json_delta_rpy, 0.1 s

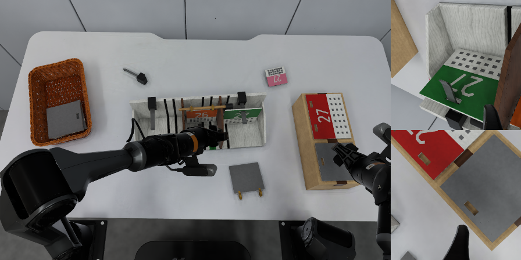R 164 -382 232, 41 -23 -88, -67 -74 -12, 66. L 271 -51 149, 43 -55 -72, 14 83 -54, 41. Camera -5 3 877, 37 -1 -93, 0 -100 1

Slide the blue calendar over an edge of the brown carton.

{"right": {"position": {"x": 1.8, "y": -4.7, "z": -3.7}, "rotation": {"roll": 1.0, "pitch": 1.0, "yaw": -1.9}, "grip": 0.62}, "left": {"position": {"x": -5.0, "y": -12.7, "z": -3.7}, "rotation": {"roll": -2.2, "pitch": 1.1, "yaw": -0.9}, "grip": 0.42}}
